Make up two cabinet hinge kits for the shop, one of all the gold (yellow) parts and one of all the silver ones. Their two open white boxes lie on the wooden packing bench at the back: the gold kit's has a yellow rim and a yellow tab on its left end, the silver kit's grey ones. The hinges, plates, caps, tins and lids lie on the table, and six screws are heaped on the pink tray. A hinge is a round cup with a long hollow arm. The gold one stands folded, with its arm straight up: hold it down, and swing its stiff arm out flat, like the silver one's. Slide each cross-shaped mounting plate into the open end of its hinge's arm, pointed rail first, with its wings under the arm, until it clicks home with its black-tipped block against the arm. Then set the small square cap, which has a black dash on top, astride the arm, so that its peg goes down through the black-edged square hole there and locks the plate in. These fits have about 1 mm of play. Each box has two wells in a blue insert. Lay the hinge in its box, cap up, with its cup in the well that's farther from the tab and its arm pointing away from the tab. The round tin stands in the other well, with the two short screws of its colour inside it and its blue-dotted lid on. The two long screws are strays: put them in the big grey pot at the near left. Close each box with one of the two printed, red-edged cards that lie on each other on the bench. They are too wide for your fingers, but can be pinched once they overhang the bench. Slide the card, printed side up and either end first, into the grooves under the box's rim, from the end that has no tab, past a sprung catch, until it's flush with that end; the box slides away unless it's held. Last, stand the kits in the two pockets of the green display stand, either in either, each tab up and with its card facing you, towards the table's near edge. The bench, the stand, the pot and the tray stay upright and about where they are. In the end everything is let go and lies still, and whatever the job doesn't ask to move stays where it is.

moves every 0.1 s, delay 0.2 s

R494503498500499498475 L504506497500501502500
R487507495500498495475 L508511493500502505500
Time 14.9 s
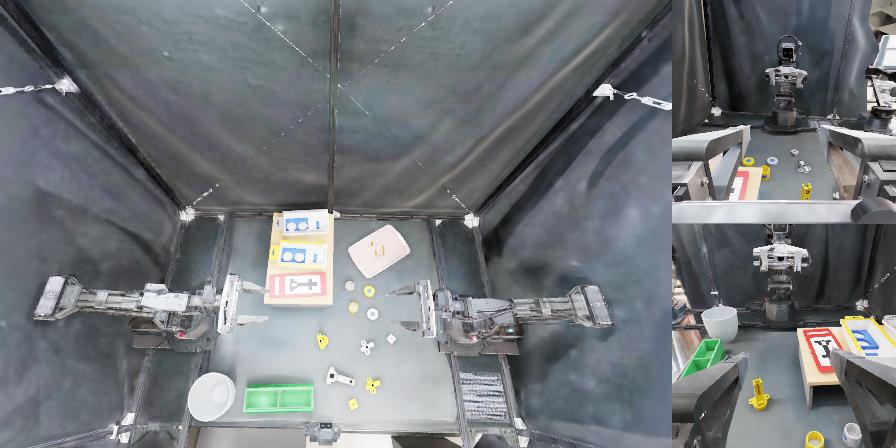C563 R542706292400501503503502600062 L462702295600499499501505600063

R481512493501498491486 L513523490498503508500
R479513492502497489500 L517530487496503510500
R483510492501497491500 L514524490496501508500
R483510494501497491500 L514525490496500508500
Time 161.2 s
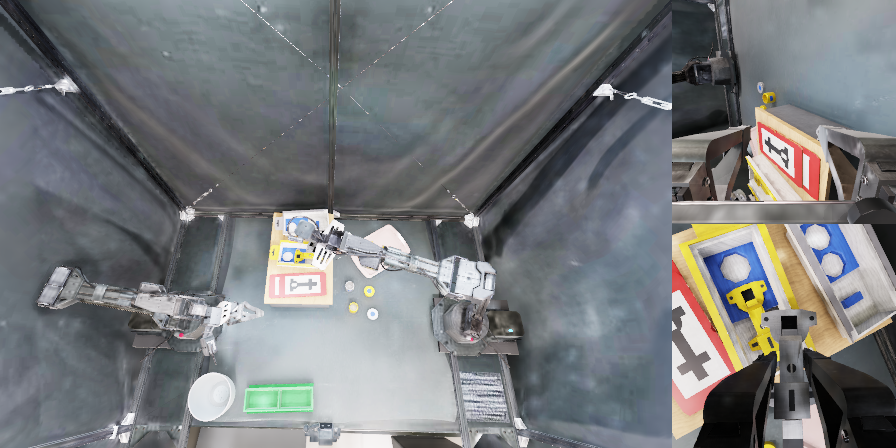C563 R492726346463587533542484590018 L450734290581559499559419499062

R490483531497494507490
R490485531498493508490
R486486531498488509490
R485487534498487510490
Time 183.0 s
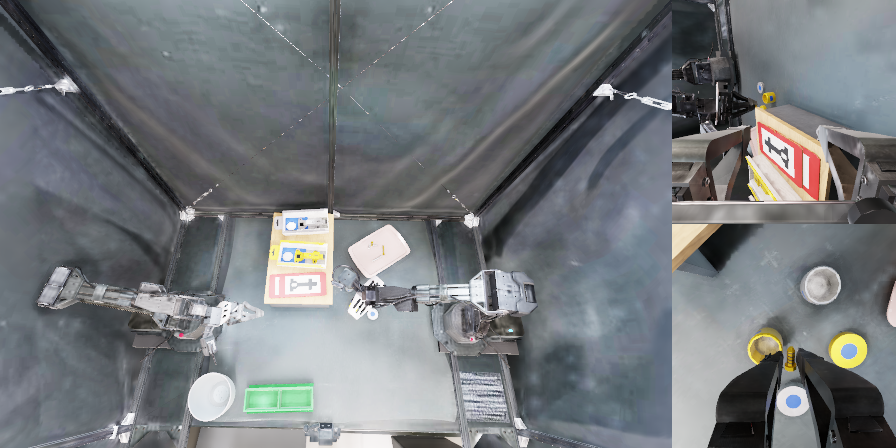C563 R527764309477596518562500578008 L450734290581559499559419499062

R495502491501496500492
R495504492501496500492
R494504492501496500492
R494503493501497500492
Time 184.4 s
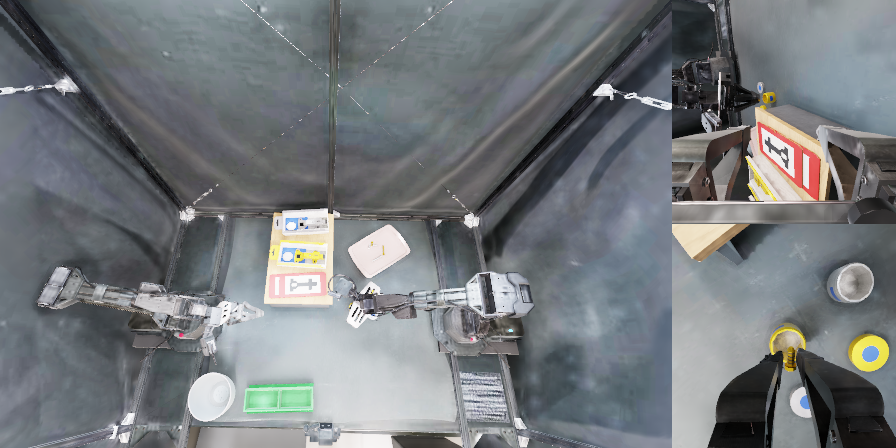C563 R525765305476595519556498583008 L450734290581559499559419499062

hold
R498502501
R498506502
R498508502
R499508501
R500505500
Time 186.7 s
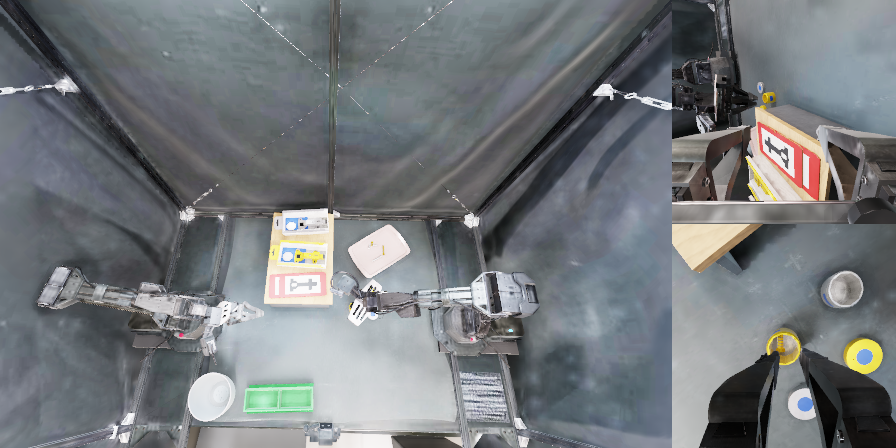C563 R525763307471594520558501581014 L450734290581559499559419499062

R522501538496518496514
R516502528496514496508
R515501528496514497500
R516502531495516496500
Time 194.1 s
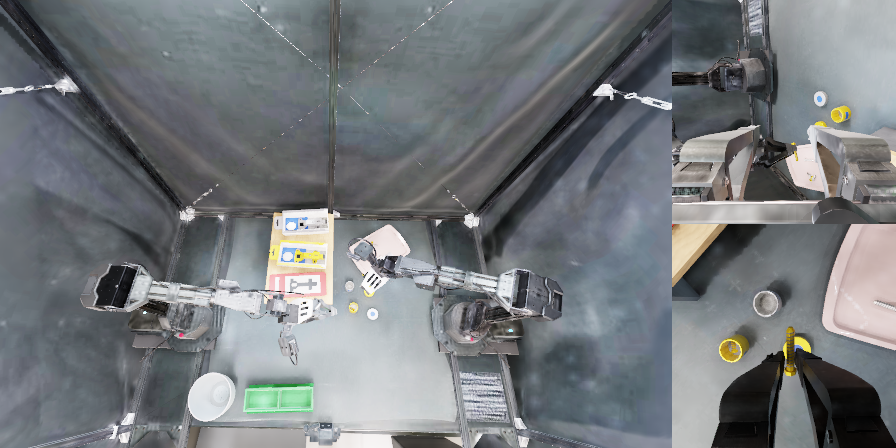C563 R534748323467593514564511576006 L505718289580560499560420499045

R484483477504487506495
R481480473505485507495
R483482477504487507495
R481480476504486508495
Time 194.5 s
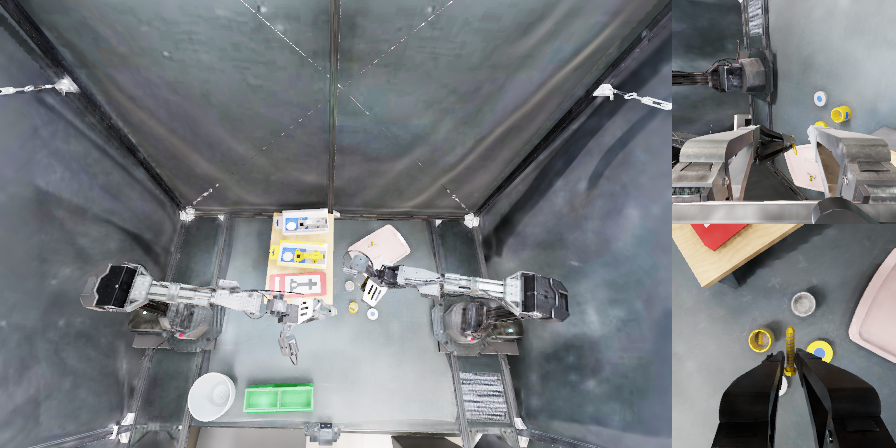C563 R529743314460591513548509587006 L505718289580560499560420499045

R478476474505485509495
R480478477503488508495
R480478474503487507495
R481477476504487508495
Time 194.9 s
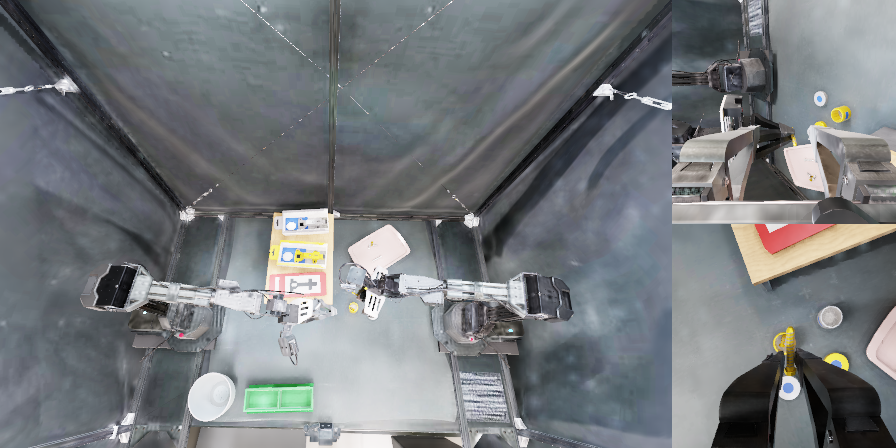C563 R525739306452587510531507595006 L505718289580560499560420499045

R480477476504487508495
R485482482502491506495
R487484486501494506495
R487484487501494506495
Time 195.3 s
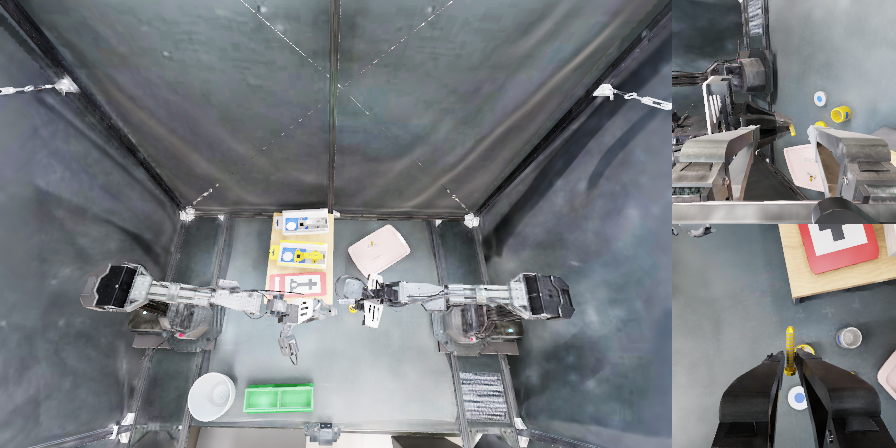C563 R521734299446584506516503599006 L505718289580560499560420499045

R486483485502493506495
R487484485501494505495
R488486488501495504495
R489487490501496504495
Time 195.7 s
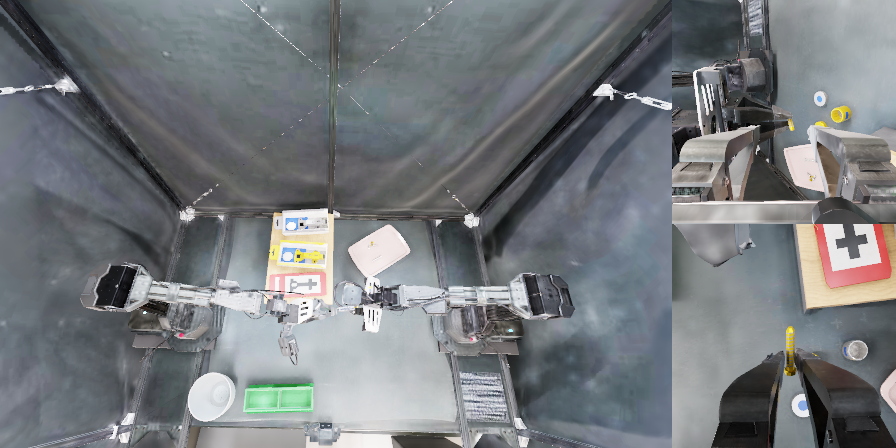C563 R518732296443582504510502600006 L505718289580560499560420499045

R490489490501496504495
R490489490501496504495
R490489490501496504495
R491490492500497503495
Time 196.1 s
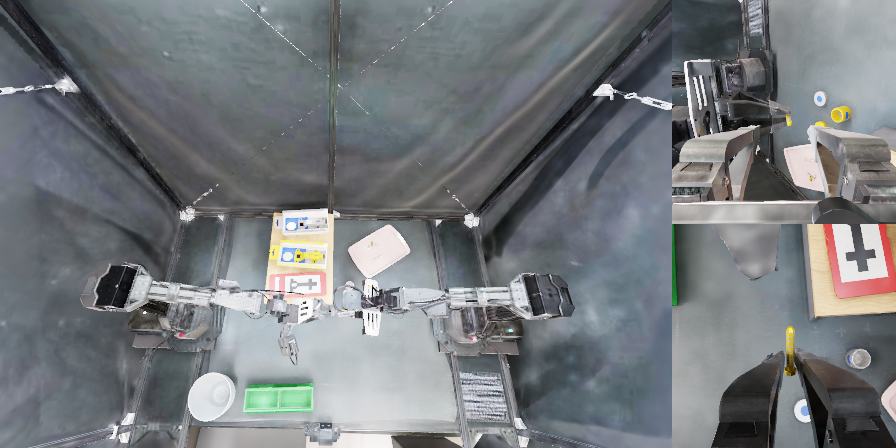C563 R517730293441581503505500600006 L505718289580560499560420499045

R492492494500498503495
R493493496
R493494496
R494494496
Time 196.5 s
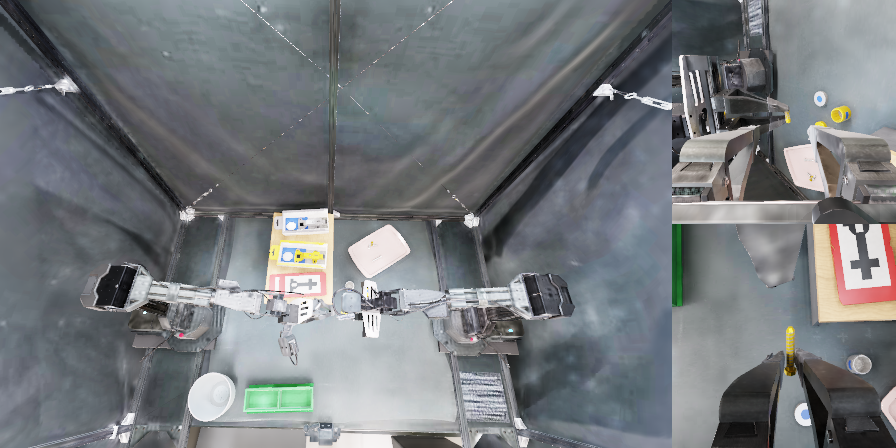C563 R516729292440580502503499600006 L505718289580560499560420499045

R494494495
R495495496
R497497498
R498498500
hold
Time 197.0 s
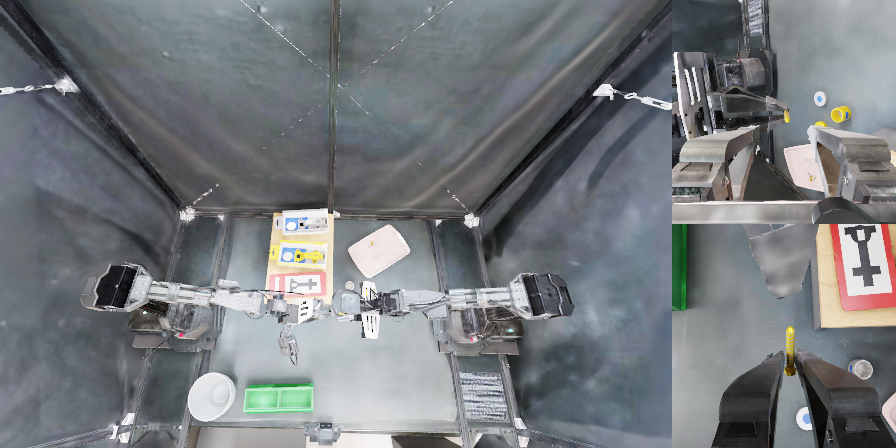C563 R515728291439579502502499600006 L505718289580560499560420499045

hold
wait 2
L507505501
L513509502
L513509502501499500500
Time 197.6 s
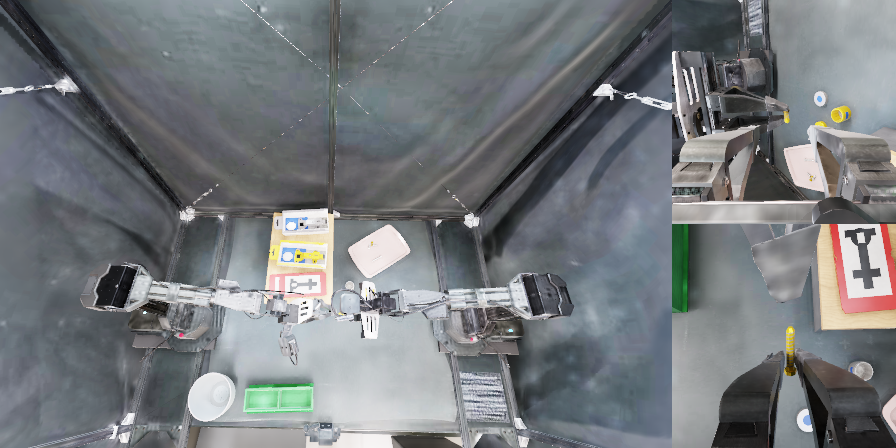C563 R514727291439579502502500600006 L505718289580560499560420499045

L513510503
L512510503
L511510502
L510509502
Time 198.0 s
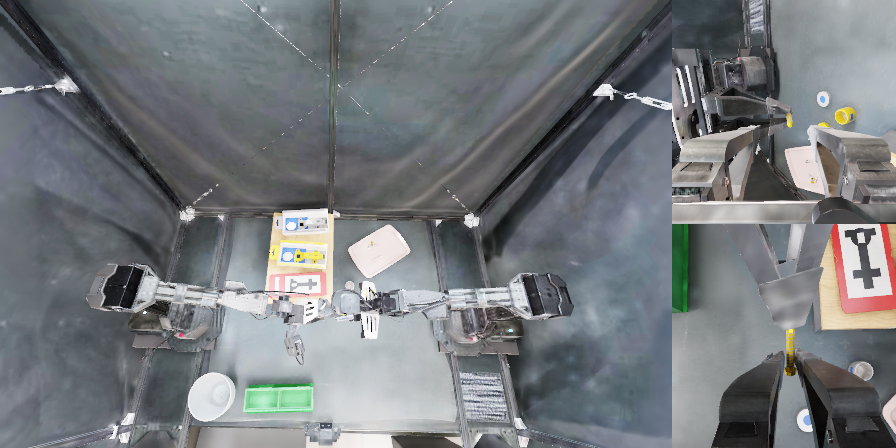C563 R514727291439579501502500600006 L509720290580559500559420499045

L508507503
L508508503
L508507502
L509508503
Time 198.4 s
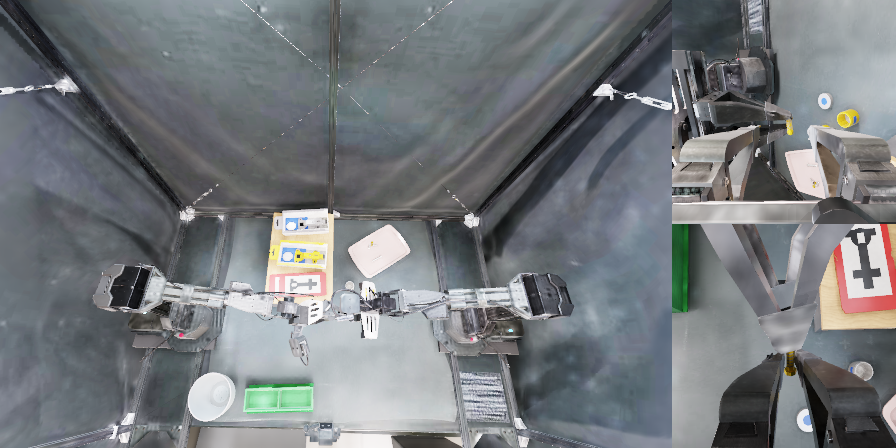C563 R514727291439579501502500600006 L512722290580559500559420498045

L506506503
L504504503
L502503502
L502503502500499501460
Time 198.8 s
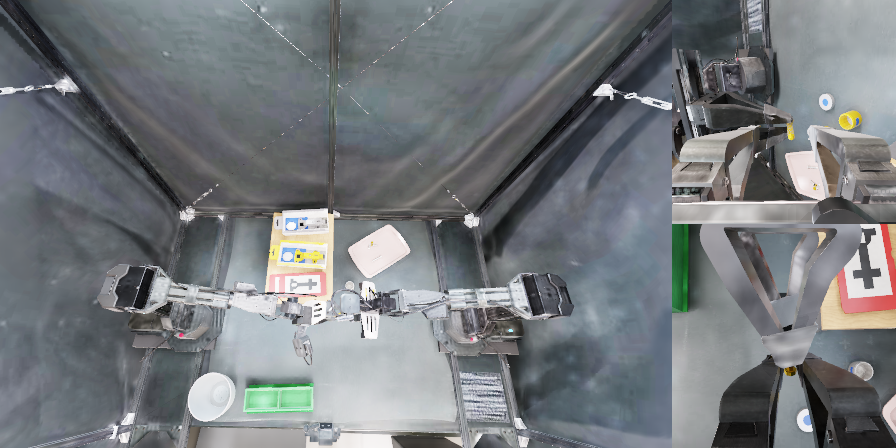C563 R514727291439579501502500600006 L514723290580559500559420498045

L502503502500499501460
L501504502501500501470
L500505501501500501486
L498507501501500502492
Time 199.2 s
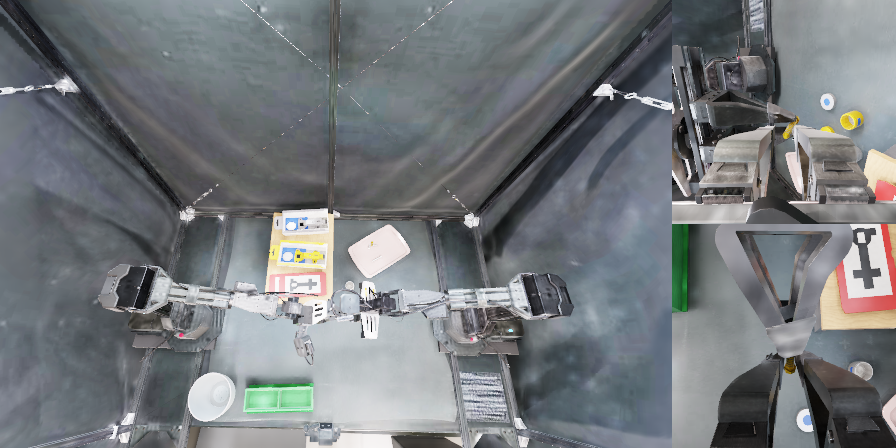C563 R514728291439579502502499600006 L515722290581559500559419500012

L499506501501500501492
L498505500500500501492
L498506500
L498505500
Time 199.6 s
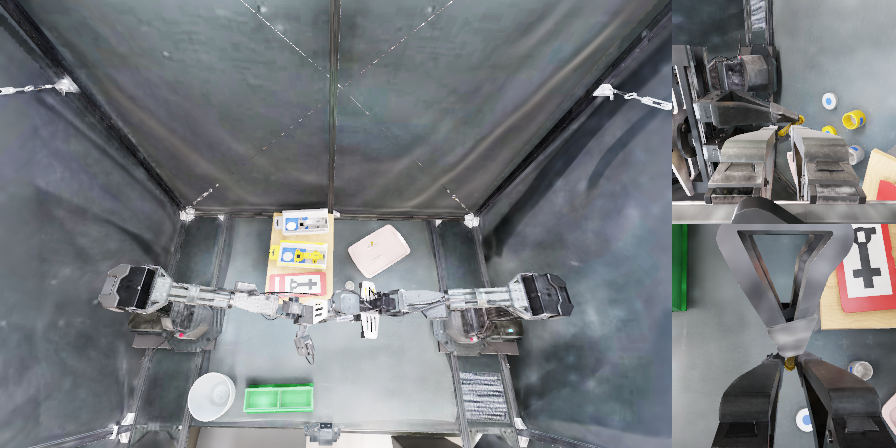C563 R514728291439579502502499600005 L515722290581559501559419499009

L498504500
L498504500
L498504500
L498504500
L498504500
L498504500
R500499500499500500519 L498504500
R500499500499500500519 L498504500
R500499500500500500513 L498504500
L500497500
L501496500
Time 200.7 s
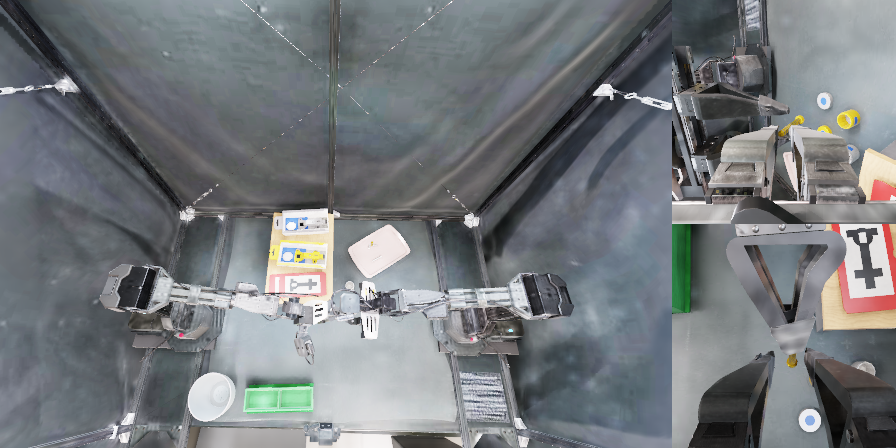C563 R514727291439579501502501600022 L514725290580560501560420499009

L501495500
L501496500
L501496500
R501502500 L501497501
R508500500 L493493500
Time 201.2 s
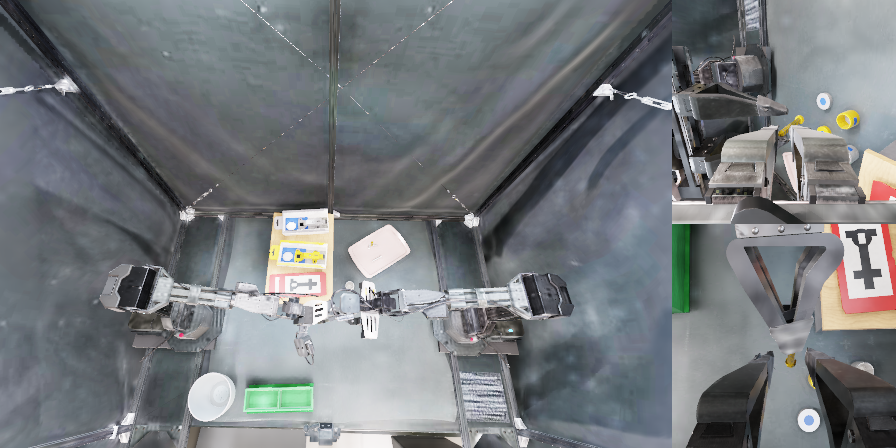C563 R514727291439579501502500600023 L514725290580560500560420499009

R515496500 L486488500
R521498507500502499500 L478488496501501500492
R524502514500504499500 L474492491500503501492
R522512525503503495500 L469499484500504503492
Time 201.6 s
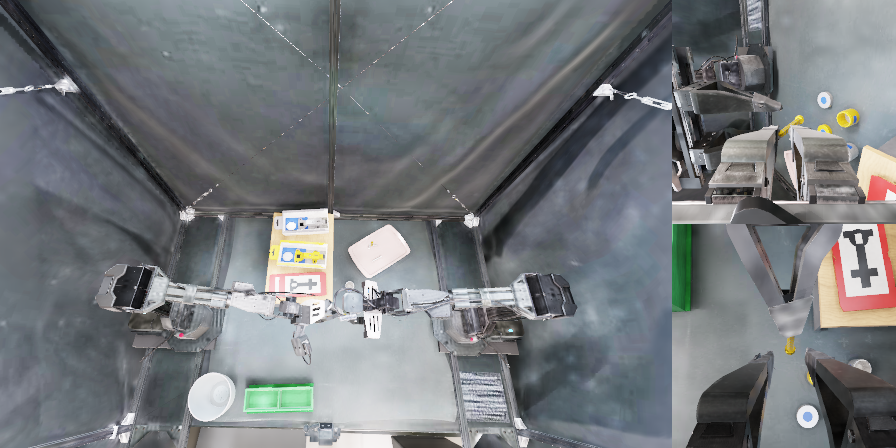C563 R516725291438578501502500600023 L512722291580560501560420499008

R521520532506501492500 L465503478500505506492
R517521527505500492500 L472504480501505505492
R516522526505499491505 L471506480501505506492
R517525529506497490505 L468507479501506507492
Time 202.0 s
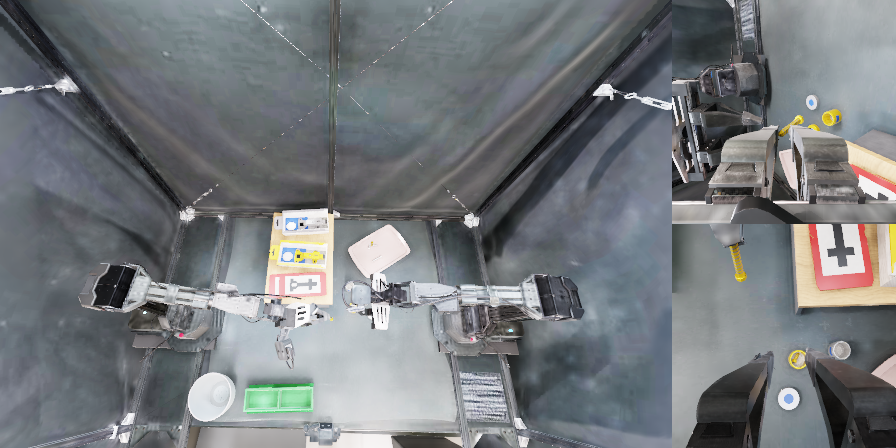C563 R523727299441581506504495600023 L502721286578562498562422496008

R519528532507497488500 L465507477501507508492
R520529533506497487500 L463508475501507509492
R520530532505496486500 L463509476502508509492
R520531532504496486500 L463510477502508509492
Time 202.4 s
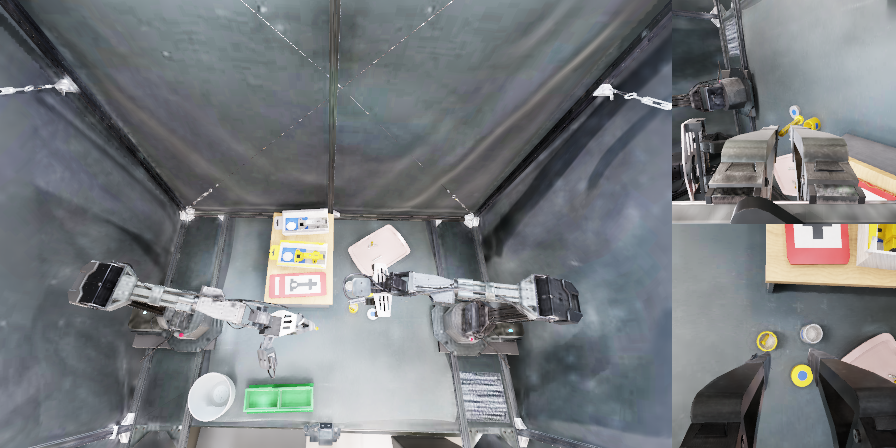C563 R528733310449585511498486599027 L491722279573568493567427491008

R520531531502496486500 L463510477502509509492
R520530531501496486500 L463511477502509509492
R519529530501496486500 L463511477502509509492
R518527530500496487500 L463511477503510509492
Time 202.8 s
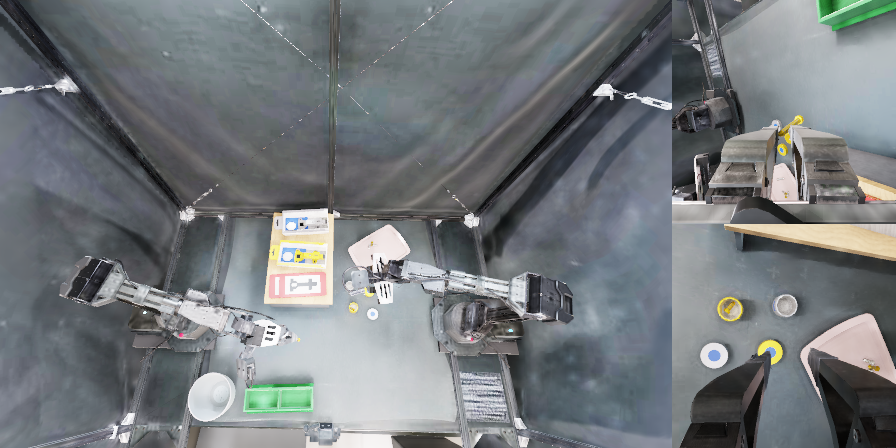C563 R534741321462591514488481597027 L478724272566574488573433484008

R517526531500495488500 L462511477503511510492
R517525531499496488500 L463512477503512510492
R517526530497496488500 L463512478504512510492
R517526530497495488500 L464512478504512510492
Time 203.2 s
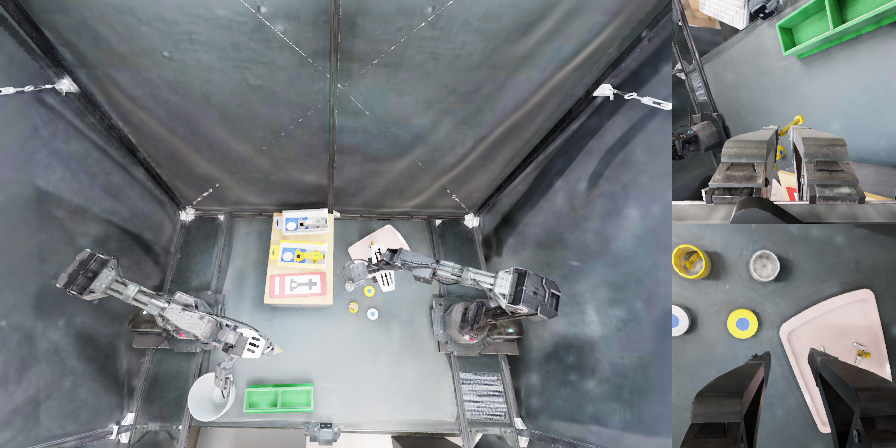C563 R540750332475596513479482596027 L465726264557580483576441474008

R517525530496495489500 L465512479504512510492
R516525530496494490500 L467512481505513509492
R517526529495493491500 L467512482506513509492
R517527528494494491500 L468512482506513509492
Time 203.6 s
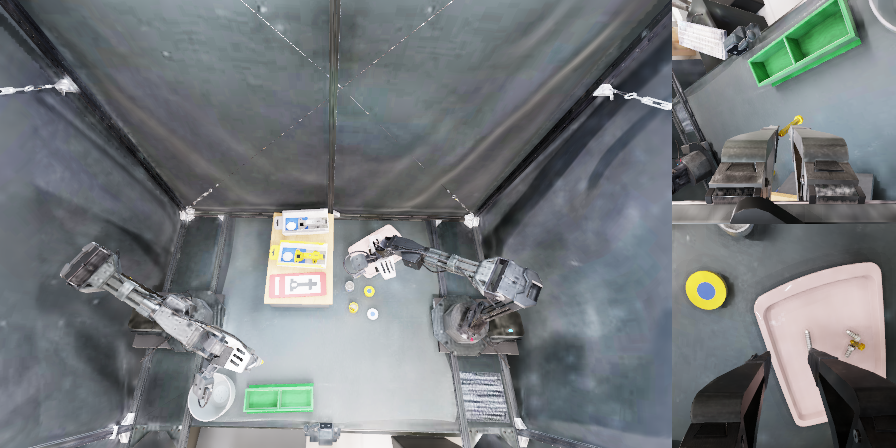C563 R545758344488599509469488594027 L453728256546586478577449461008

R515524524494495492500 L466512481506514510492
R512523519494495493500 L464513480507515511492
R508515511496496496500 L473510485506511509493
R505508504497498498500 L473509483507512509493
